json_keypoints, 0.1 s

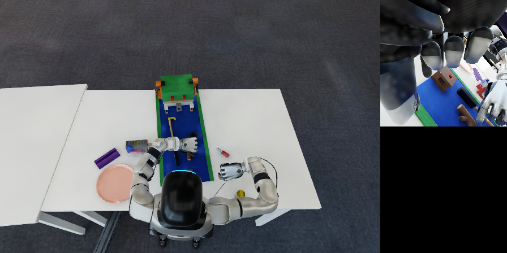R 223 -183 96, 49 31 -82, 52 -85 -1, 36, tips -14 -73 126, -14 -122 125, -1 -83 78, 13 -85 73, 29 -88 66. L 354 -16 45, 14 1 -99, 8 -100 0, 39, tips 19 64 135, 18 116 134, 19 80 82, 32 83 74, 44 86 63. Camera -161 -29 1119, 51 1 -86, 5 -100 2
{"right": {"points": [164.4, -219.7, 194.2, 208.6, -159.2, 96.4, 237.8, -206.8, 96.1], "thumb": [-14.0, -73.0, 125.7], "index": [-14.0, -121.7, 124.7], "middle": [-1.3, -82.5, 78.0], "ring": [13.1, -84.5, 73.4], "little": [28.5, -88.1, 66.2]}, "left": {"points": [337.6, -17.1, 163.4, 356.5, -45.6, 44.6, 352.0, 13.1, 44.4], "thumb": [18.9, 63.9, 135.1], "index": [17.6, 116.2, 133.8], "middle": [19.5, 80.0, 82.4], "ring": [32.1, 82.6, 74.4], "little": [44.3, 85.6, 63.1]}}

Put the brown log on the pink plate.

{"right": {"points": [164.5, -219.8, 194.3, 209.3, -160.2, 96.5, 237.3, -205.8, 96.2], "thumb": [-14.0, -72.9, 125.7]}, "left": {"points": [338.4, -17.4, 151.9, 357.7, -44.4, 33.1, 352.6, 12.0, 33.0], "thumb": [18.9, 63.8, 135.1], "index": [17.6, 116.3, 133.8]}}
